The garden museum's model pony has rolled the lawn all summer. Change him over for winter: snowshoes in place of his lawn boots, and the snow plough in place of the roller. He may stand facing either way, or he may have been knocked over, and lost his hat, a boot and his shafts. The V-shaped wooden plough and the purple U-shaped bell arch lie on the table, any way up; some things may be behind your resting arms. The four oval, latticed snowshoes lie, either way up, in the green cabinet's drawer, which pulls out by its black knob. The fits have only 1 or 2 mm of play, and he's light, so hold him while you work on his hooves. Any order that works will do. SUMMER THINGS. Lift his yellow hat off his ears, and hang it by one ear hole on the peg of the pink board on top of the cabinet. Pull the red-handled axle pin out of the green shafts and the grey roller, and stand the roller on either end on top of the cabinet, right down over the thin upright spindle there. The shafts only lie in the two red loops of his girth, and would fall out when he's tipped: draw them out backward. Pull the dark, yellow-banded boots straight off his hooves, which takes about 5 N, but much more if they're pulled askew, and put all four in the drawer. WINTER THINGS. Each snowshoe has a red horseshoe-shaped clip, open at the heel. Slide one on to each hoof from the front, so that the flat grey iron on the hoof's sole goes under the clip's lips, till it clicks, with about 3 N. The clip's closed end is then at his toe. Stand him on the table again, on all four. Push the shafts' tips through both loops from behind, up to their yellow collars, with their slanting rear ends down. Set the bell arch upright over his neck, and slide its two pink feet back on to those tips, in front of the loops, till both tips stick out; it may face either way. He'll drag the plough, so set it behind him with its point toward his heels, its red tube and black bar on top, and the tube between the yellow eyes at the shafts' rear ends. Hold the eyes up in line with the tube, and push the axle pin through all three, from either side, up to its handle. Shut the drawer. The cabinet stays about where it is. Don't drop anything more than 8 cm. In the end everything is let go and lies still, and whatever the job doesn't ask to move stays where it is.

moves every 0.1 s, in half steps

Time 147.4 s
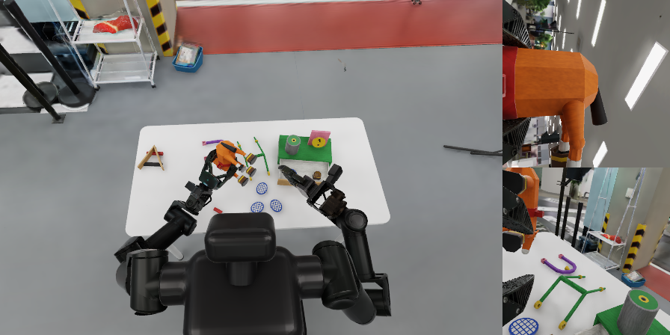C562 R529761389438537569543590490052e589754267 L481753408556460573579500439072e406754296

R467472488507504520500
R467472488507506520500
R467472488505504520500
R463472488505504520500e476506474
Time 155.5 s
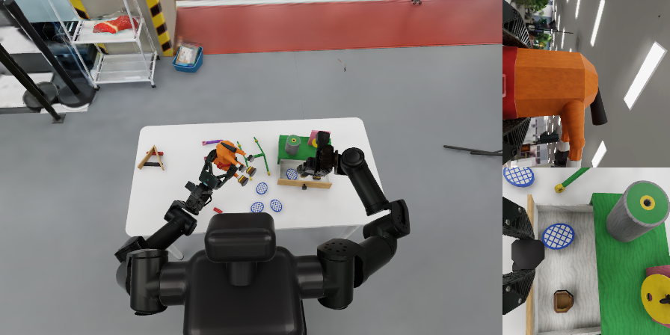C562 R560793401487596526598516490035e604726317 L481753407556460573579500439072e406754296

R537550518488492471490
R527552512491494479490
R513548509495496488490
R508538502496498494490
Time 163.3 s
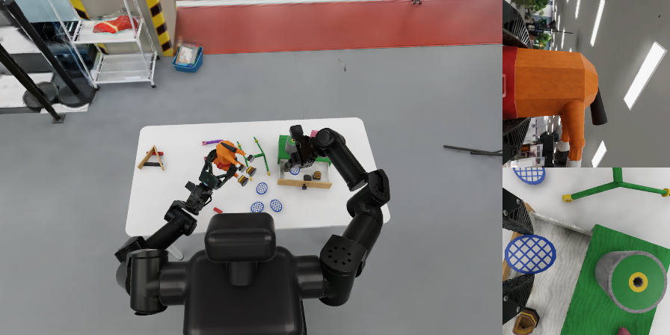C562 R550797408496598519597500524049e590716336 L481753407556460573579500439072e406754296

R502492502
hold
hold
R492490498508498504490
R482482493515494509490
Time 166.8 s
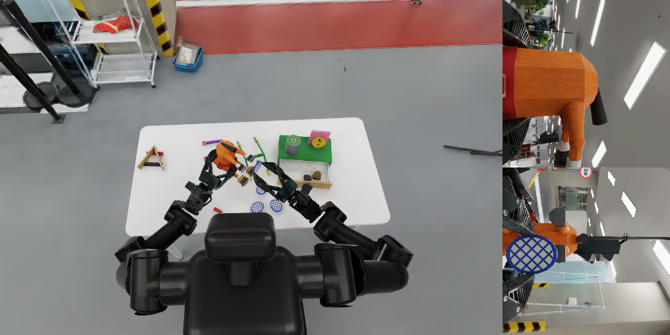C562 R505750387423481561562500579049e609737291 L481753407556460573579500439072e406754296

R487500509502500502490
R479500513
R479500513502498504490
R483500509
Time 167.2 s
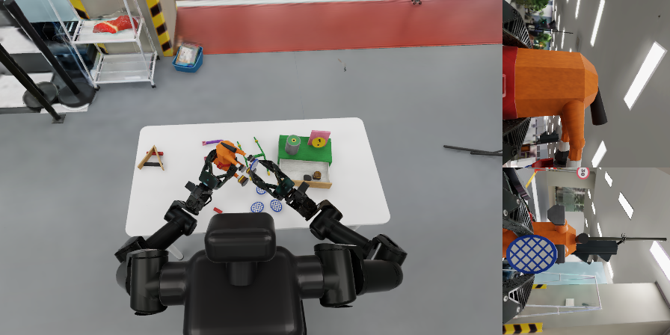C562 R502750390423479560561500579049e606739292 L481753407556460573579500439072e406754296

R492500505
R496494502
R496492500
R498486500
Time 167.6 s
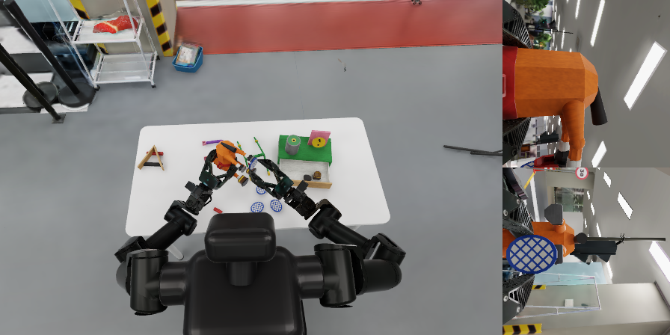C562 R501749390423478560561500579049e606740293 L481753407556460573579500439072e406754296

R500482500500500498490
R500478500500500496490
R500476500498500498490
R500478498
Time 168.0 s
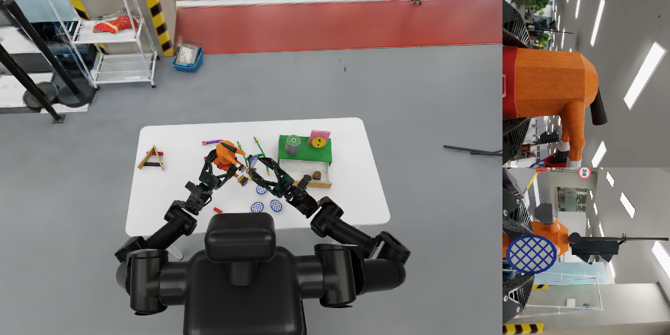C562 R501746390422480560561500579049e608737293 L481752407556460573579500439072e406754296

R498480498
R498484500
R498486500
R500492500
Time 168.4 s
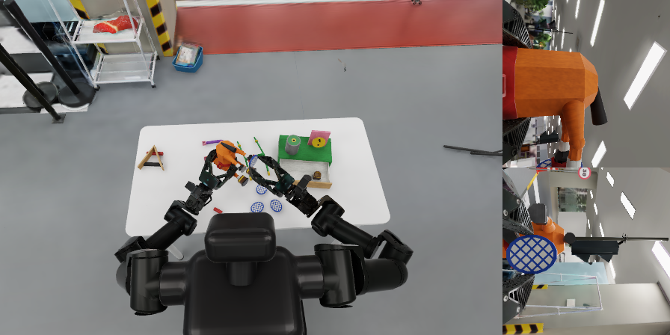C562 R501744390422481560561500579049e609736293 L481752407556460573579500439072e406754296

R500494500
R500494500
R500494500
R500494500
R500494500
R500494500
R500496500
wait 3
R500498500500500498526
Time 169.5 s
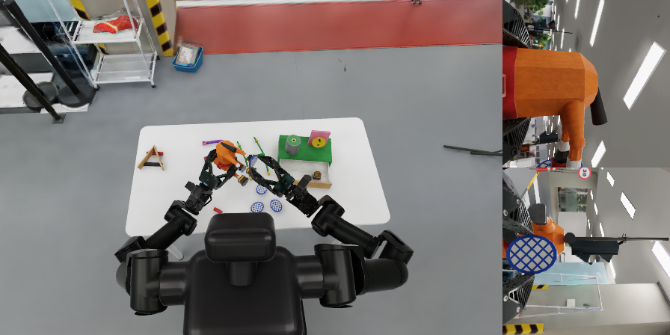C562 R501744390422481560561500579050e609735293 L481752407556459573579500439072e406754296

R500498500500500498526
R500498500500500500524
R500512500498500498512 L500496498
R498512498 L500496498
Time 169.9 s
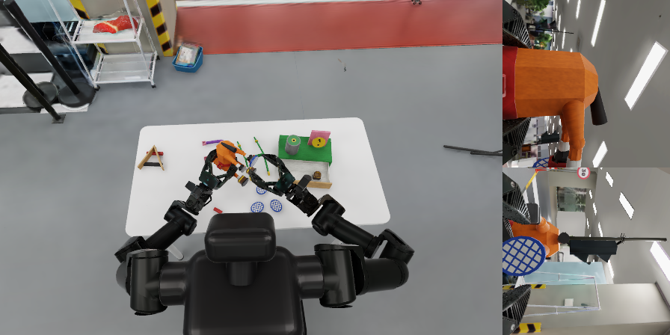C562 R501742390422480560561499579074e610735293 L481753408556460573579500439072e406754296

R498508498 L500496500
R498504498 L500496500
R500502500
R513506491
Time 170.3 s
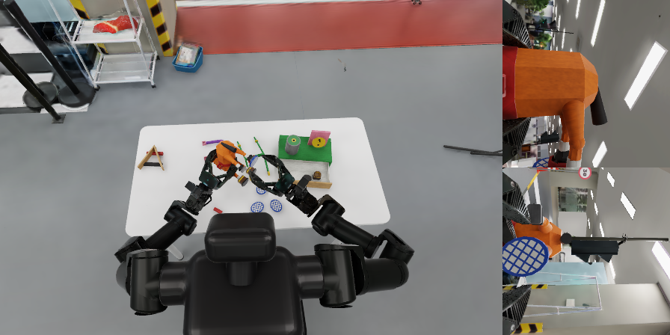C562 R502743390422481560561499579075e610735293 L481753407556460573579500439072e406754296

R525510480
R530516472504500496478
R530518470509502491478
R523520477517504483482
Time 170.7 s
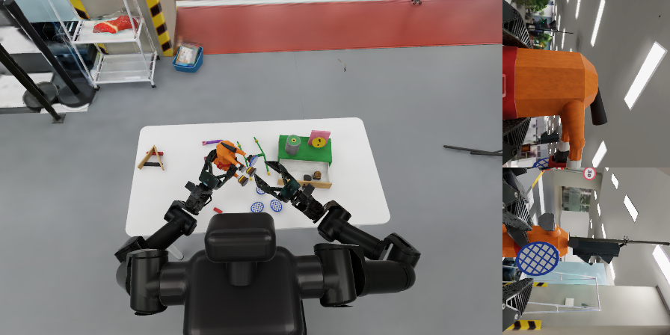C562 R507746384422482559561492578057e613732290 L481753407556460573579500439072e406754296

R513520483521504479492
R505520488523504477500
R499520492526504474500
R496518496528504474500
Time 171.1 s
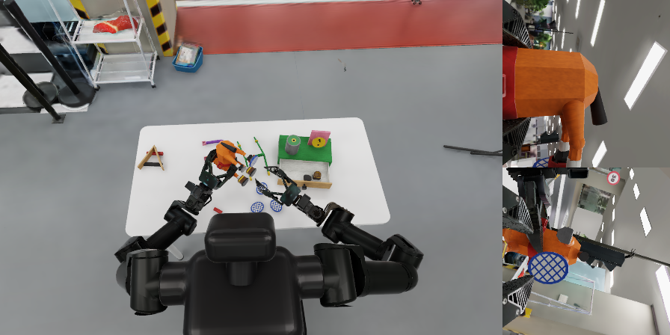C562 R507750381420484558560471574053e614730289 L481753408556460573579500439072e406754296

R496518496528504474500
R496518496528504474500
R496516494528504474500
R496514494528504474500
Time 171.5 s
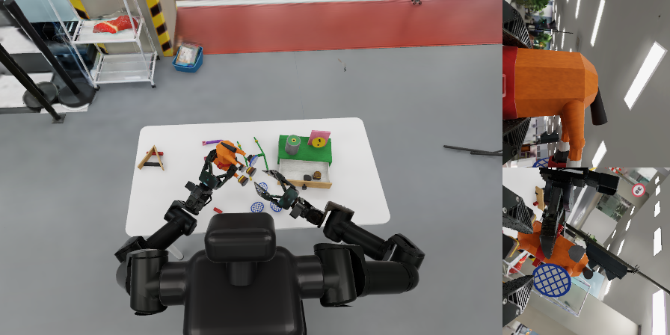C562 R506755379419489558552442563053e615730289 L481753408556460573579500439072e406754296

R494514494526504476500
R494514494526504476500
R493516492528504474500
R495516492528506474500e501502488
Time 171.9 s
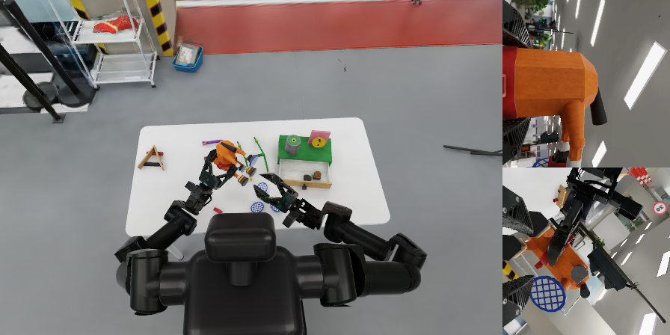C562 R505759378419493558540422547053e615729288 L481753408556460573579500439072e406754296

R493516492528504476500e499504486
R493514492526504476500
R494514494526504476500
R493514490528504476500
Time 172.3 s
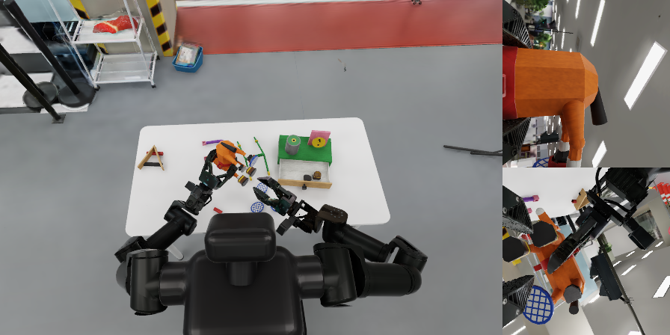C562 R503762376420497560525408529053e615729287 L481753408556460573579500439072e406754296

R493520490528504474500
R491518489523504477500
R493512492519504481500
R493510492515502485500
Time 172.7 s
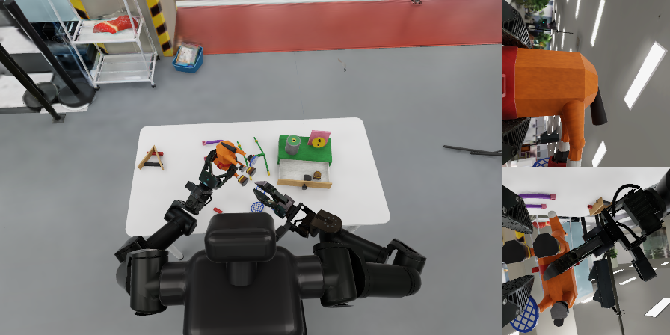C562 R502766375421500562510401512053e615730285 L481753408556460573579500439072e406754296

R493510492515502485500
R494512494517502483500
R494510494511502489500
R496508496506502492500
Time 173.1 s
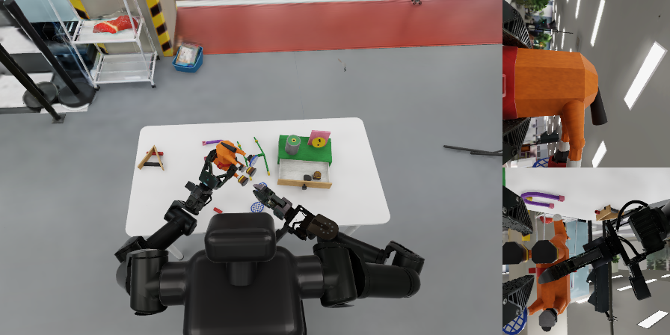C562 R502768373422501563500400502053e615731284 L481753408556460573579500439072e406754296

R496506496508500493500
R498504498504500496500
hold
hold
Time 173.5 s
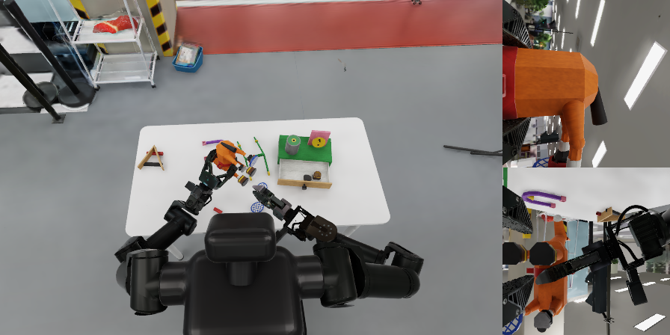C562 R501768373422501563498400500053e614732284 L481753408556460573579500439072e406754296

hold
R489500509
R479502519
R468498528
R464498532
